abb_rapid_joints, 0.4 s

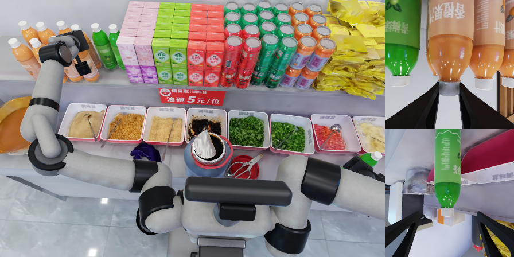R joints -46 106 -99 -106 -75 41 -14, 224 -595 197, 62 -61 -50, 70 71 0, 88. L joints 23 119 48 -89 -50 -32 -26, 574 540 465, 78 40 -48, -46 89 -2, 28. Camera -102 73 1042, 49 2 -87, 4 -100 0
T_ROB_R: MoveAbsJ [-46.3,106.3,-98.8,-106.2,-74.8,40.8,-14.3], vmax, fine, tool0;
T_ROB_R: g_MoveTo 88.4;
T_ROB_L: MoveAbsJ [22.7,118.9,47.9,-88.9,-49.6,-31.7,-25.8], vmax, fine, tool0;
T_ROB_L: g_MoveTo 27.6;

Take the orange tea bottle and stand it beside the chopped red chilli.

T_ROB_R: MoveAbsJ [-52.0,115.2,-100.4,-117.4,-88.4,34.9,-14.1], vmax, fine, tool0;
T_ROB_R: g_MoveTo 89.7;
T_ROB_L: MoveAbsJ [13.9,105.2,52.3,-95.8,-57.5,-47.2,-28.1], vmax, fine, tool0;
T_ROB_L: g_MoveTo 0.0;
